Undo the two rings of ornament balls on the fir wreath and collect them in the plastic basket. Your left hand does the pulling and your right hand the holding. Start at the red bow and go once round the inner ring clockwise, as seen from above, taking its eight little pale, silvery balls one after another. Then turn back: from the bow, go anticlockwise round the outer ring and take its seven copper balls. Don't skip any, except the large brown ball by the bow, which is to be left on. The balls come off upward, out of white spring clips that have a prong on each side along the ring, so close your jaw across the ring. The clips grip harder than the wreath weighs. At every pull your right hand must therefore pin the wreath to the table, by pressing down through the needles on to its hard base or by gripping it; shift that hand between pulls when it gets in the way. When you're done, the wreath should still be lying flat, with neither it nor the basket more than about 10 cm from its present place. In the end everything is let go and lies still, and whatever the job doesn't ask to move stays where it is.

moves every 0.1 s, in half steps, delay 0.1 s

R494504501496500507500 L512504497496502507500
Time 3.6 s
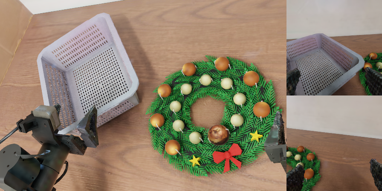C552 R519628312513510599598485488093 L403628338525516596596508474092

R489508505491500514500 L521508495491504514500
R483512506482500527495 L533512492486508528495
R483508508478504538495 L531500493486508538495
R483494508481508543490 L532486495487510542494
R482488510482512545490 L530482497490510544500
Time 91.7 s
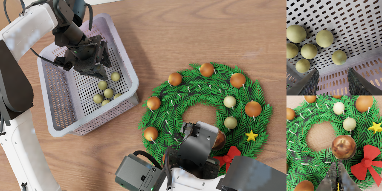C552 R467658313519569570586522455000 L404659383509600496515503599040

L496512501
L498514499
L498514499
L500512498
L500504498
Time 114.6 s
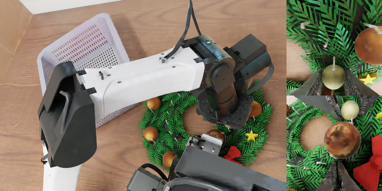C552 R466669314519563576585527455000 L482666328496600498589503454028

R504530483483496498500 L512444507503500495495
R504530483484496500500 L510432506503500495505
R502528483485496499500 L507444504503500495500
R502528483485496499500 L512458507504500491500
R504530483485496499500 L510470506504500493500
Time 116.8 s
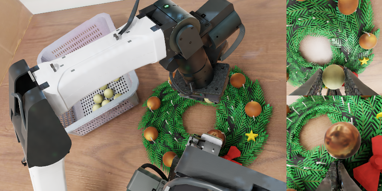C552 R466669314519563576585527455000 L475647337502600502592499461028

R502528483485496499500 L420496533495492505500
R504528483485496499500 L420496533495492505500
R502528483485496499500 L420498533495492505500
R504530483485496499500 L421500533495492505500
R504530483485496499500 L421502533495492505500
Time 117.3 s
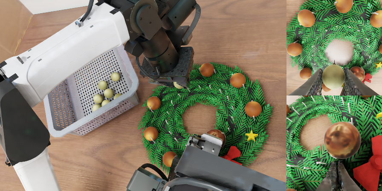C552 R466669314519563576585527455000 L460641347502600502595499470028

R504530483484496500500 L420504533493492506500
R504530483483496498500 L420506533493492506500
R504530483484496500500 L420508533495492503500
R502528483485496499500 L422508535495494503500
R502530483485496499500 L421510533495494503500
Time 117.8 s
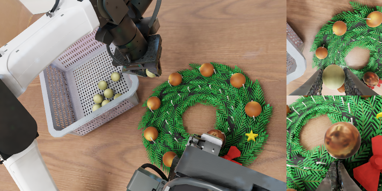C552 R466669314519563576585527455000 L445639357501600503598499480028

R504530483485496499500 L423514532494494501500
R504530483484496500500 L426514534494492501500
R504530483483496498500 L426516536494492501500
R504530483484496500500 L429518537494492501500
R502528483485496499500 L432520543496494499500
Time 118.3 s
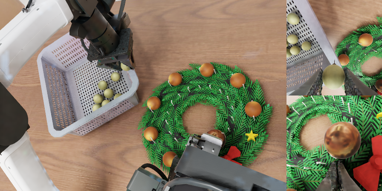C552 R466669314519563576585527455000 L428638366501600503599500489028

R504530483485496499500 L434528544496494499500
R504530483485496499500 L434540544492494500500
R504530483484496500500 L436552544490492500500
R504530483483496498500 L436560544490492500500
R504530483483496498500 L438564543490492500500
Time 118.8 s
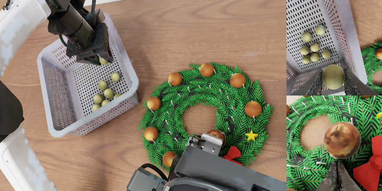C552 R466669314519563576585527455000 L413638375500600504600500498028

R502528483485496499500 L441568547493492497500
R502528483485496499500 L445576544493492497500
R504530483485496499500 L446582540491492498500
R504530483485496499500 L455592535491492498500
R504530483484496500500 L460602530491492496500
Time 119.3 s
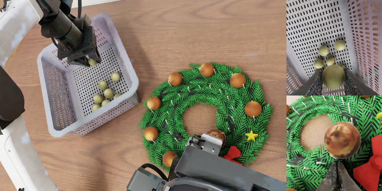C552 R466669314519563576585527455000 L400647383500600504600500507028

R504530483483496498500 L474610519491494496500
R504530483484496500500 L482612504489494496500
R502528483485496499500 L493602487485498497500
R504530483485496499500 L497594478481498498500
R504530483485496499500 L499586478483500498500
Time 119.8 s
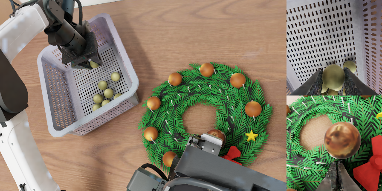C552 R466669314519563576585527455000 L395657390500600508599499512028

R504530483484496500500 L499576478485500497514
R506530482483496498500 L498568476483500498512
R504530483483496498500 L498552476483500498507
R502530483485496499500 L499540478485498497500
R502528483485496499500 L499518478485498497500
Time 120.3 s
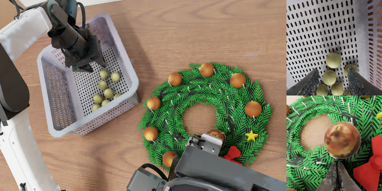C552 R466669314519563576585527455000 L395660390500600507599499512040

R504530483484496500500 L498498482487500497500
R504528483485496499500 L499498494491500496500
R502528483485496499500 L501504504
R504530483485496499500 L500516500
R504530483484496500500 L501522496493500497500
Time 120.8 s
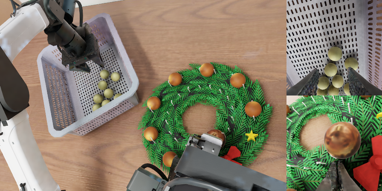C552 R466669314519563576585527455000 L395657388500600504599499512040

R504530483484496500500 L501522496493500497500
R504530483485496499500 L501522496
R502530483485496499500 L500522498
R504530483483496498500 L499522496
R504530483483496498500 L499520496
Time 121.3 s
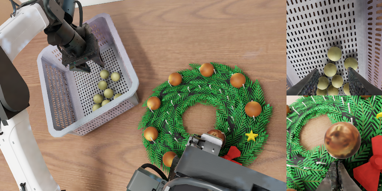C552 R466669314519563576585527455000 L395658388501600503599498512040

R502530483485496499500 L501512498
R502530483485496499500 L501506498
R504528483485496499500
R504530483484496500500
R504530483484496500500
R504530483485496499500 L509482494
R502528483485496499500 L516464490500502500500
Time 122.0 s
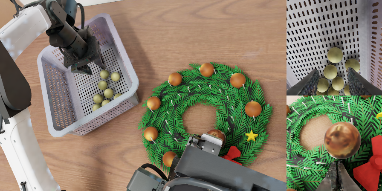C552 R466669314519563576585527455000 L395660387502600500599498512040

R504530483483496498500 L530442489504502499500
R504530483484496500500 L543424490510504500500
R502528483485496499500 L562412483512506499500
R502530483485496499500 L572402483516504498500
R502530483484496500500 L575406480516502498500
